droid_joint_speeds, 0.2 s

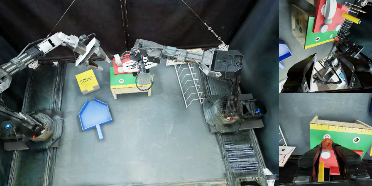R joints -24 20 -16 1 87 -120, 183 -51 183, -1 -2 -100, -13 99 -2, 23. L joints 52 -3 17 -46 61 -38, 220 110 238, -15 -69 -70, 34 -70 62, 44. Camera -287 -20 983, 42 -2 -91, -9 -100 -2

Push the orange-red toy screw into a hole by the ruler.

[0.01, 0.01, 0.02, 0.00, -0.01, 0.01, 1.00, 0.00, 0.00, 0.00, 0.00, 0.00, 0.00, 0.25]
